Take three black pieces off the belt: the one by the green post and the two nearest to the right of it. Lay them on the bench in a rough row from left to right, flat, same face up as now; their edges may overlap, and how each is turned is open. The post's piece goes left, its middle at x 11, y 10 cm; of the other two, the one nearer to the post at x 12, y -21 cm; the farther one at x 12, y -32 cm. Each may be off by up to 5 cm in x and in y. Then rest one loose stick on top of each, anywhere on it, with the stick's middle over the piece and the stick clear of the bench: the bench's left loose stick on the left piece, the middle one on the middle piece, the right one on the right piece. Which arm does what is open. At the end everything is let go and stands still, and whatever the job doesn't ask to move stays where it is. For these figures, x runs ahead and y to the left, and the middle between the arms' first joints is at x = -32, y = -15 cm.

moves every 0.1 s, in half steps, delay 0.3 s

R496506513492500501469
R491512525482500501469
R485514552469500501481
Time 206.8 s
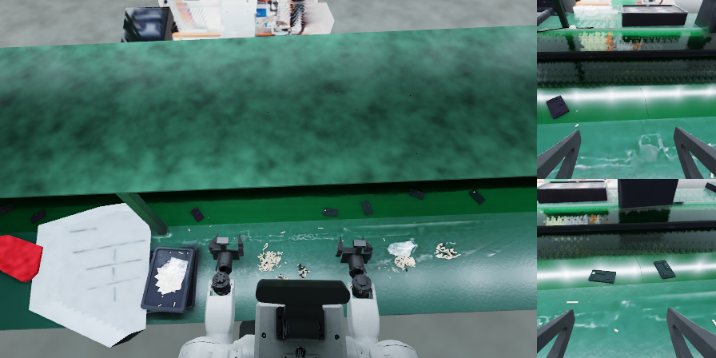C562 R574819348503536593600501496089e563808189 L448815351501533594600499499089e454808192

R477512573459500501500
R479506573464492500500e528538625
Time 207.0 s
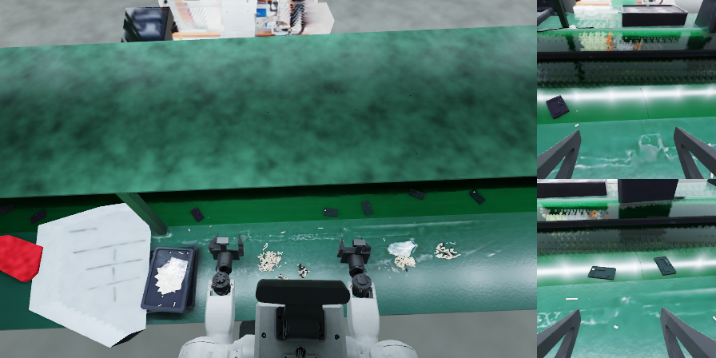C562 R574821348503541591600501496068e563809191 L448815351501533594600499499089e454808192

R482502566470486499500e594524612
R487500550478478498500e713492595
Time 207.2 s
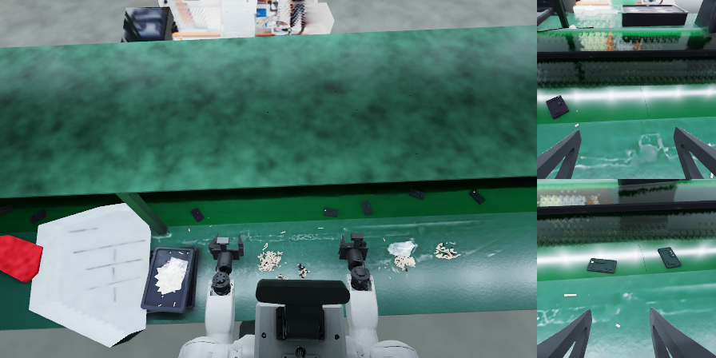C562 R573824352503552585600501496056e563812198 L448815351501533594600499499089e454808192

R500506535479472494500e755466586
R499518528475462491500e785438600
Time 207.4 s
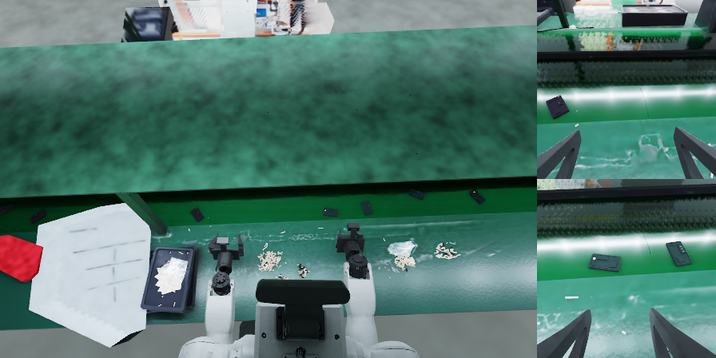C562 R570825358500561579600502498056e565815208 L448815351501533594600499499089e454808192

R494518533471452491500e803412625
R496516544466440488500e824378664
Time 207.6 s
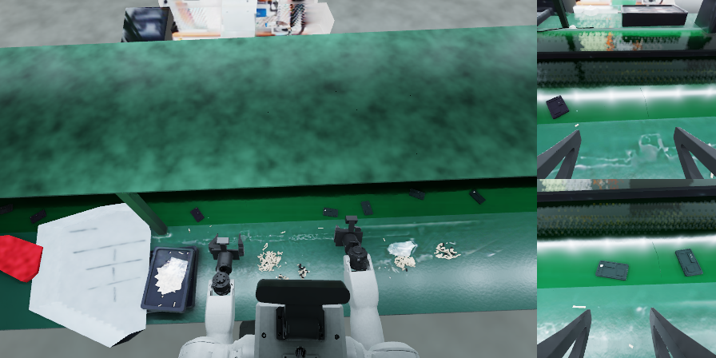C562 R569823362497563578600502502056e574815215 L448815351501533594600499499089e454808192

R501518549462432485500e838340697
R507524552457422480500e837306725
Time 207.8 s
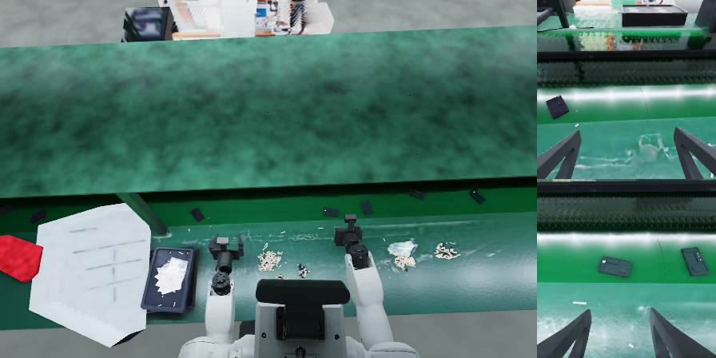C562 R567825363493565575600503507056e585814217 L448815351501533594600499499089e454808192

R514528555452416475500e827276748
R526532558448412470500e808254763
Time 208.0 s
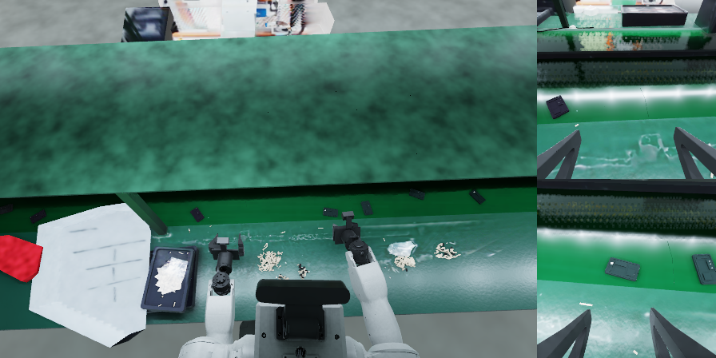C562 R565825365487567573599503515056e595812222 L448815351501533594600499499089e454808192

R542534558447410466500e782236772
R560538564452404463500e754224769
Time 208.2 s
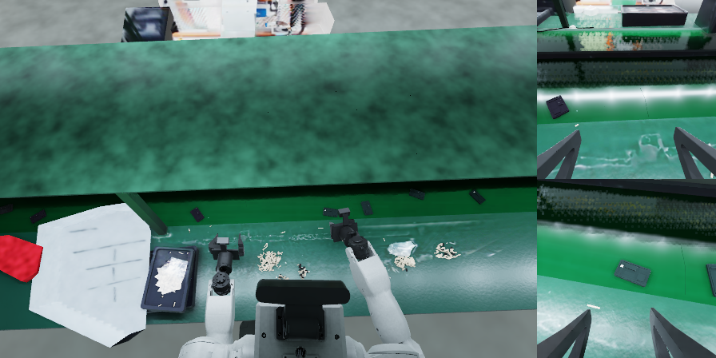C562 R561825367480569570597503524056e605809229 L448815351501533594600499499089e454808192

R575542568458398462500e727220762
R586552574462388461500e697220759
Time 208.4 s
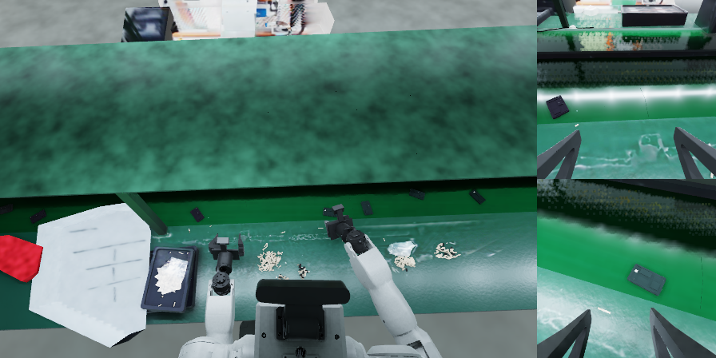C562 R555825370473571565593503536056e614805237 L448815351501533594600499499089e454808192

R599558583468378462500e667226758
R610570587473366461500e637238754
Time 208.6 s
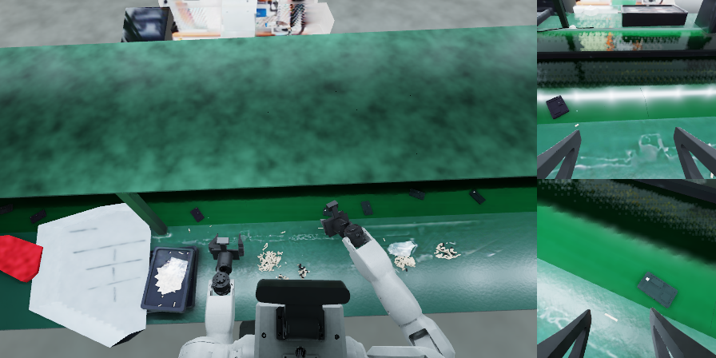C562 R551825372467573559588502547056e621800246 L448815351501533594600499499089e454808192

R622580591477354459500e607254751
R633588583479352460500e585270737
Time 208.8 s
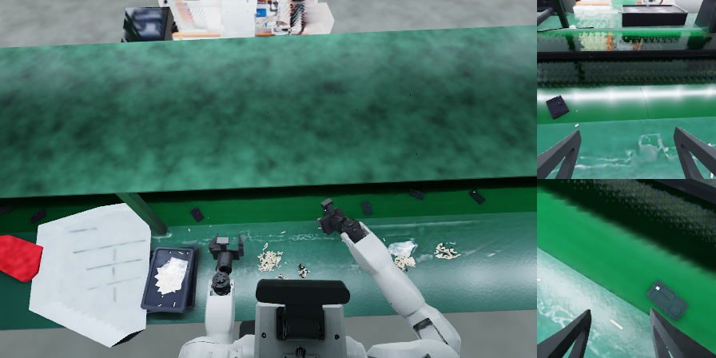C562 R546826374461575554583502556056e625796254 L448815351501533594600499499089e454808192

R645594575479350458500e566288723
R655598562481364458500e554310697
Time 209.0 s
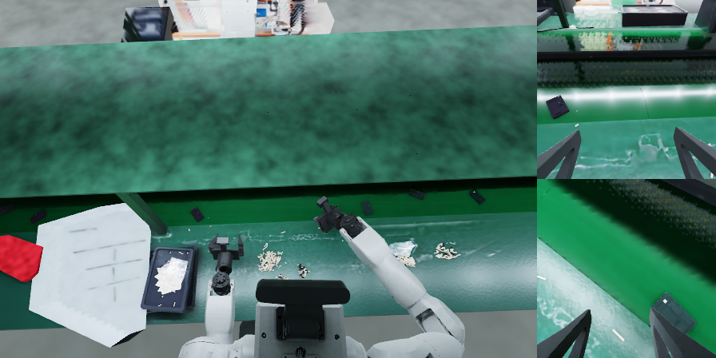C562 R544827376457575550577502563056e628792259 L448815351501533594600499499089e454808192

R665600554481378458500e544330673
R669590545481392458500e539348647
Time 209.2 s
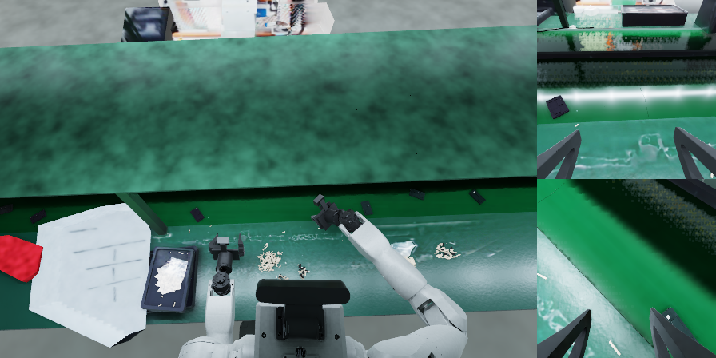C562 R541829379452575546570501572056e630788265 L448815351501533594600499499089e454808192

R668576536483406458500e535364624
R661560529484422463500e530382603
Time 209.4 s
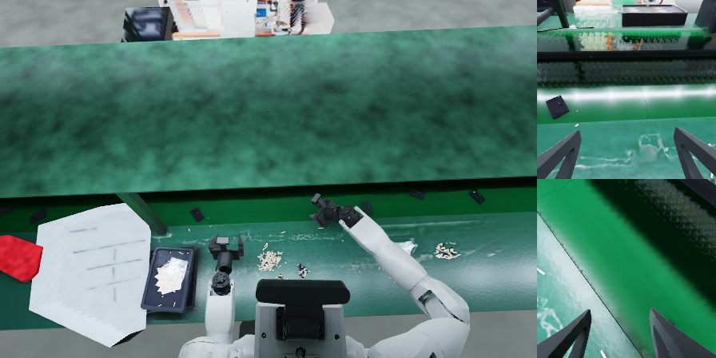C562 R539832382446575538557500582056e631783273 L448815351501533594600499499089e454808192

R648544525486438467500e526402582
R628528521489452472500e522420561
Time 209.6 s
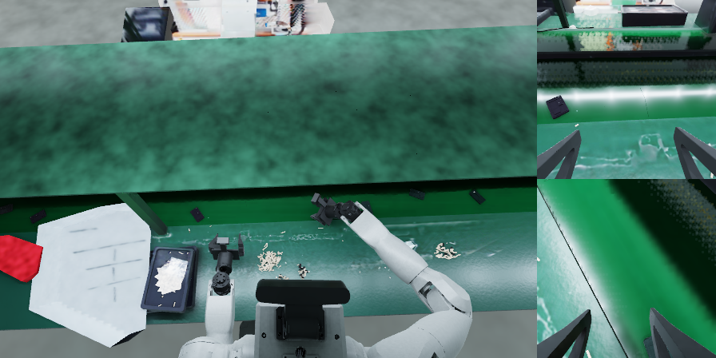C562 R541836383444577530546499589056e633779279 L448815351501533594600499499089e454808192

R600514518494468479500e515442541
R568500518498482487500e510462524
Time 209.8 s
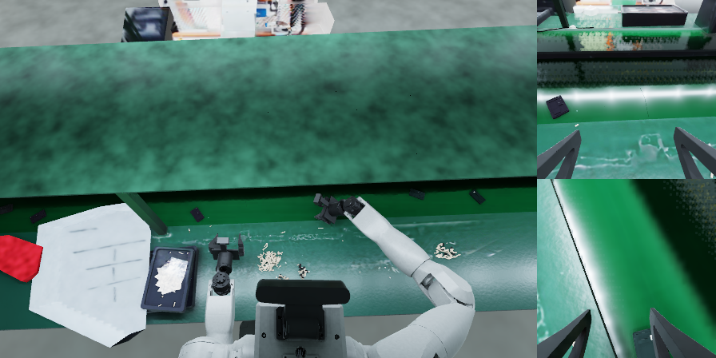C562 R544839384444579523537499593056e633775283 L448815351501533594600499499089e454808192

R528492515501496496500
R499494504
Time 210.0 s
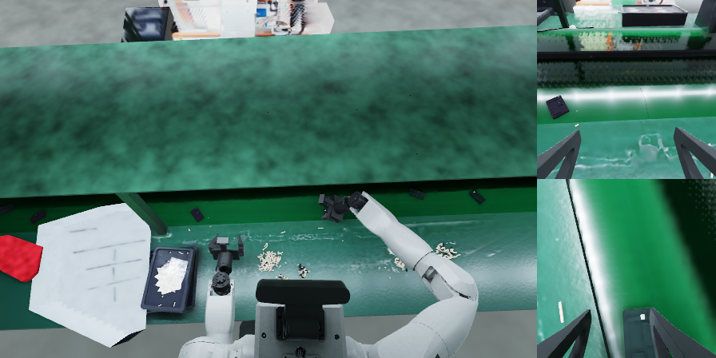C562 R554843385448585511522501598056e635769288 L448815351501533594600499499089e454808192

R491506492
R492508490
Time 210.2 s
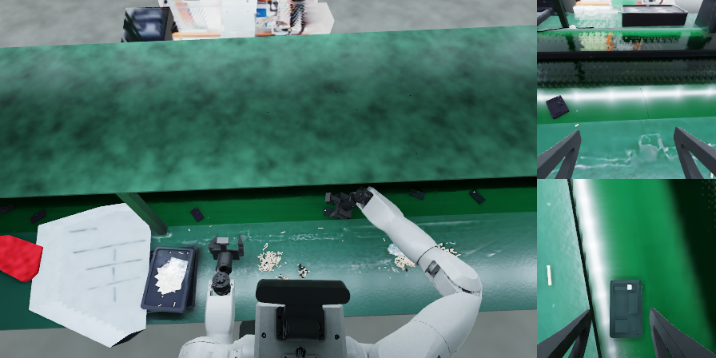C562 R561842388451587509518500598056e636765290 L448815351501533594600499499089e454808192

R494506491
R495506493
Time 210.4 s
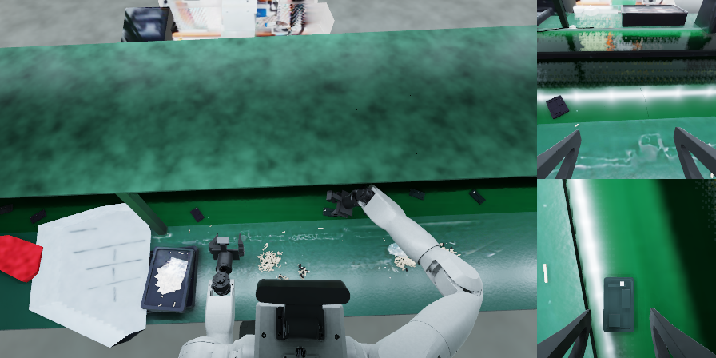C562 R562841389451587510518499598056e636764291 L448815351501533594600499499089e454808192

R497504495
hold
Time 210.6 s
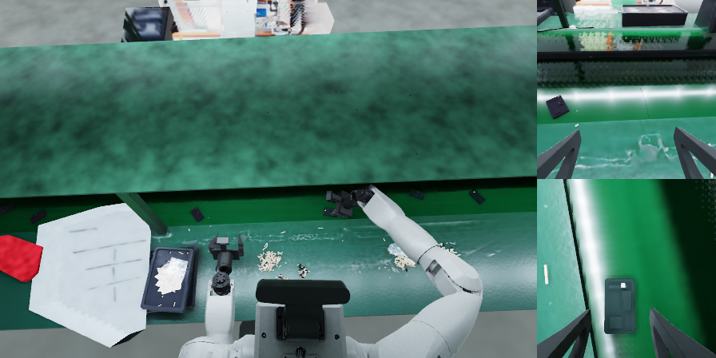C562 R561841388451587509518499598056e636764291 L448815351501533594600499499089e454808192

hold
hold
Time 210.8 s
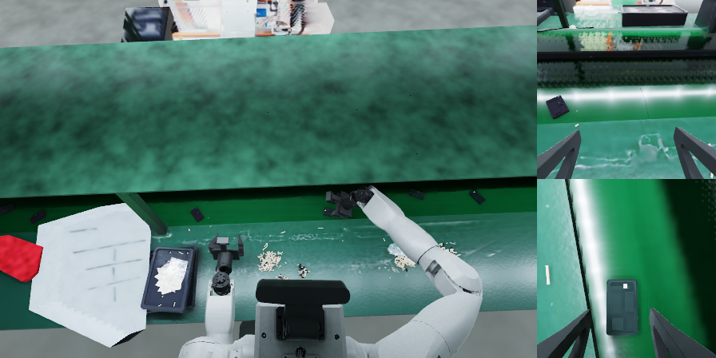C562 R561842388451587509517500598056e636764290 L448815351501533594600499499089e454808192

R494514501
R487530502
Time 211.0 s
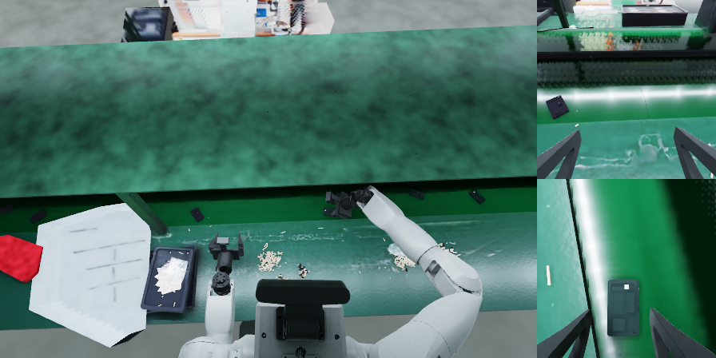C562 R561842388451587509517500598056e636765290 L448815351501533594600499499089e454808192

R484536501
R484536499500498500500
R492526501
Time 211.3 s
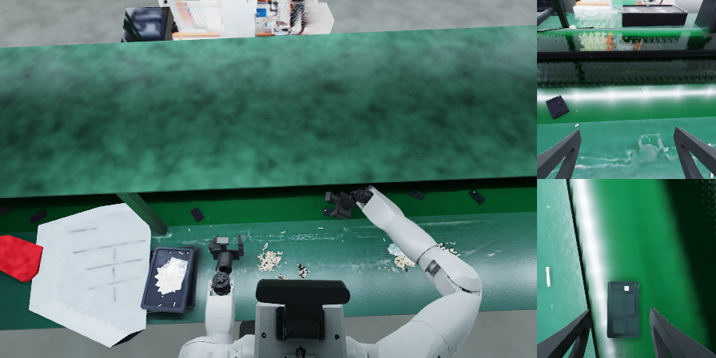C562 R560843388451586509517500599056e636765291 L448815351501533594600499499089e454808192

R499516504
R504512503
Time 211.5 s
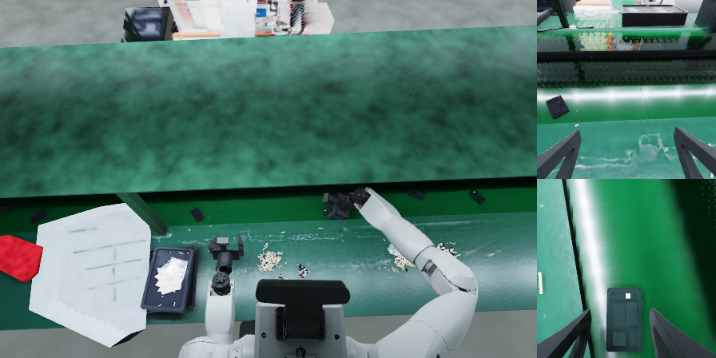C562 R558847388450586508517500599056e634767291 L448815351501533594600499499089e454808192

R506510503
R502512500
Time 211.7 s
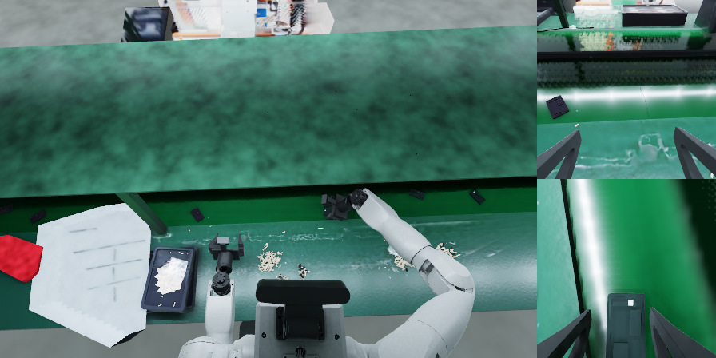C562 R557849387450586508516501599056e633768292 L448815351501533594600499499089e454808192

R500512502
R502510502
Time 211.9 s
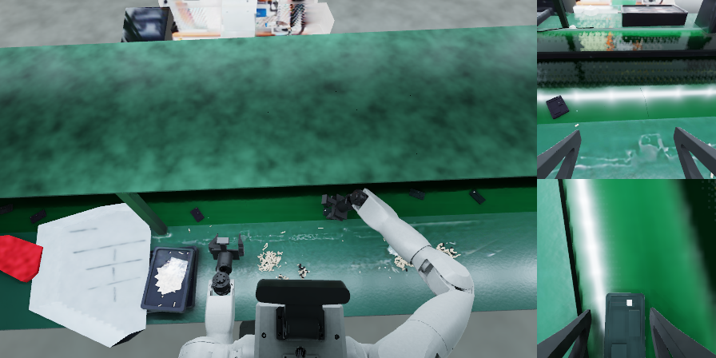C562 R558850388450586508516500599056e632768292 L448815351501533594600499499089e454808192

R502512502
R502512500500500498473
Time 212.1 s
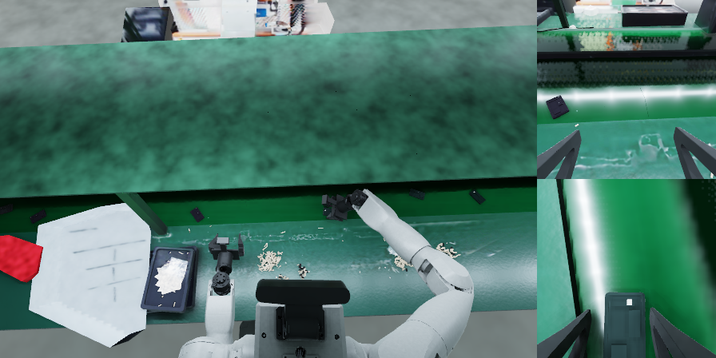C562 R558850388450586508516500599056e632769292 L448815351501533594600499499089e454808192

R502510500501500496473
R503510505503502496484
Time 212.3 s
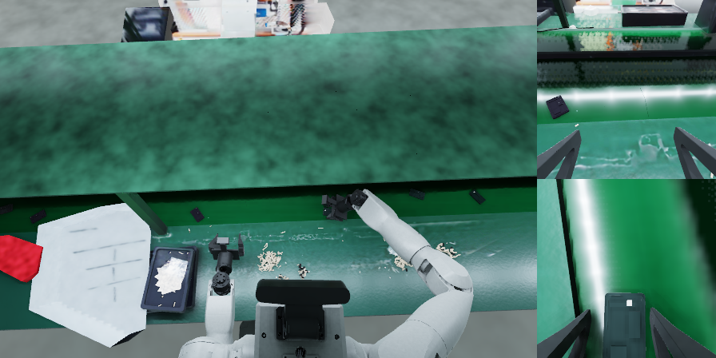C562 R558851388450586508516500599057e632769292 L448815351501533594600499499089e454808192

R508514503505502495492e496508497
R506506503505502497492
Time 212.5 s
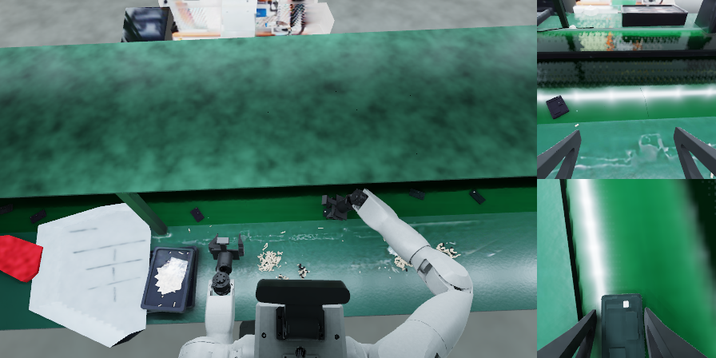C562 R557851387449586506515502599043e632769292 L448815351501533594600499499089e454808192

R504508501503502496492
R504488501
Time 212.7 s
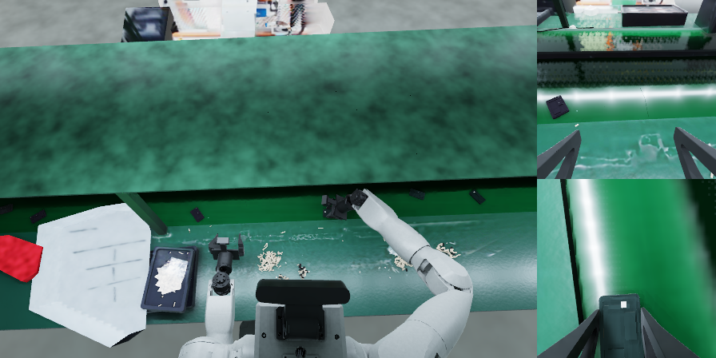C562 R557851387449586506515502599039e632769292 L448815351501533594600499499089e454808192

R504470503
R485440481
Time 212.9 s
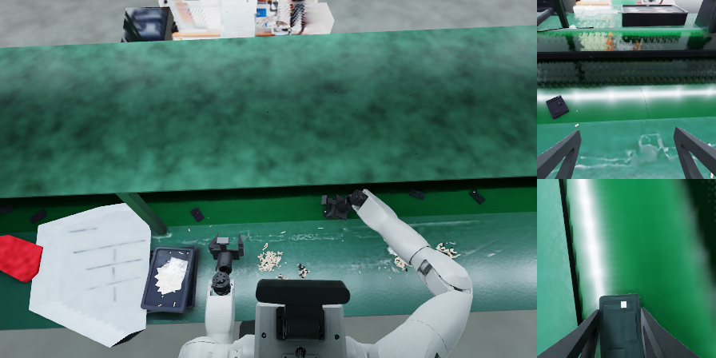C562 R557851387449586507515500599039e632769292 L448815351501533594600499499089e454808192

R473420461
R445434433
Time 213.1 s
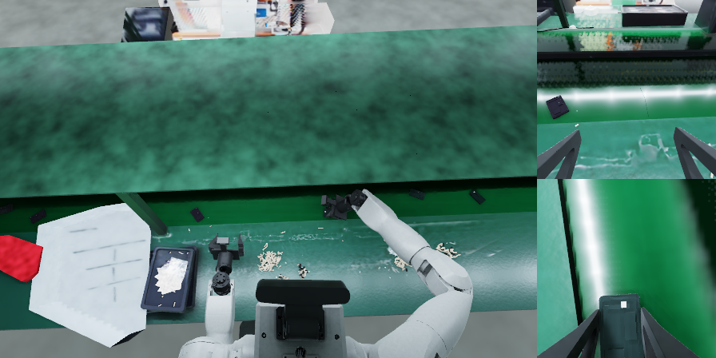C562 R557850387450586508516500599039e632769291 L448815351501533594600499499089e454808192

R428464414
R417492396
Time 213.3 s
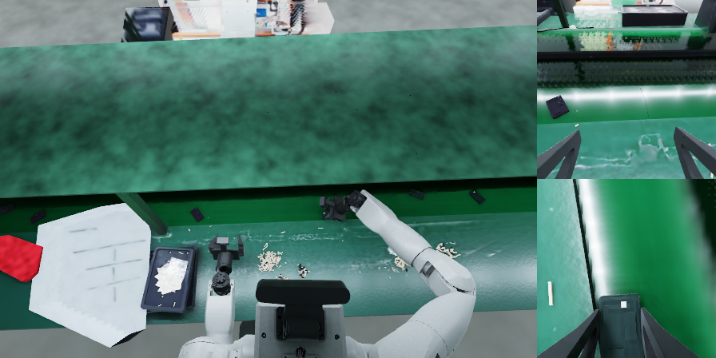C562 R554845383451587507515501599039e634768290 L448815351501533594600499499089e454808192

R412510381
R417510387e493540462
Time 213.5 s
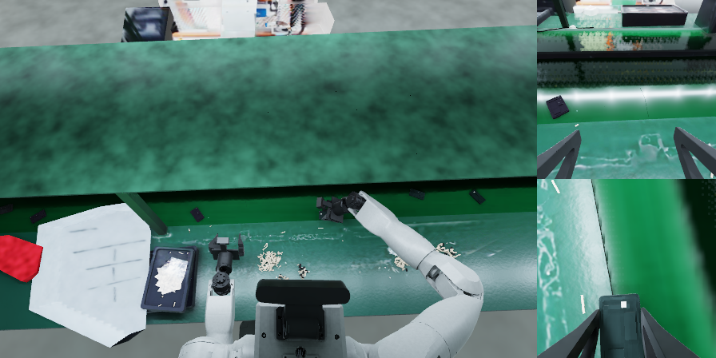C562 R549837378451587510517498599039e637766287 L448815351501533594600499499089e454808192

R419504398e488542465
R431516419
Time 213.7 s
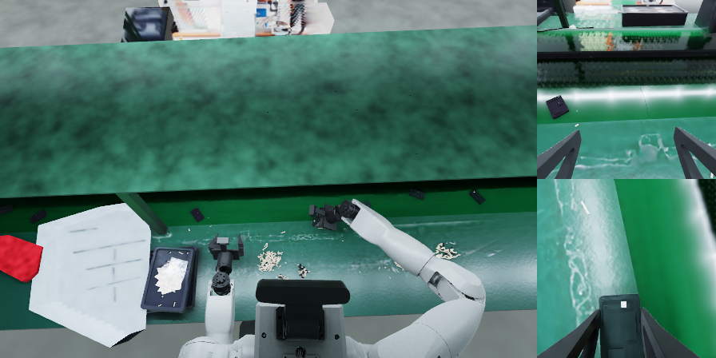C562 R540837368451587509516498599039e638768284 L448815351501533594600499499089e454808192

R445526433
R472530464
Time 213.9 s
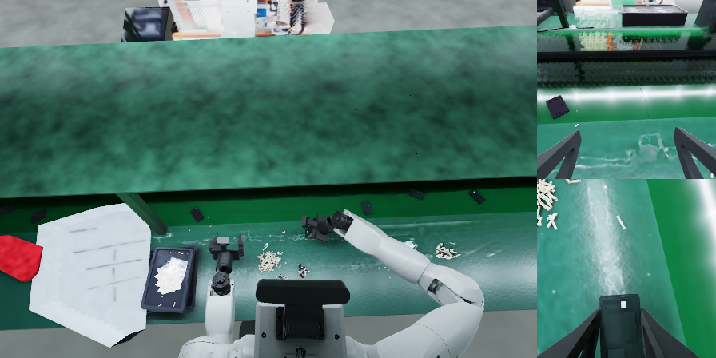C562 R532838357451587509516499599039e638771281 L448815351501533594600499499089e454808192

R489530484
R498524498
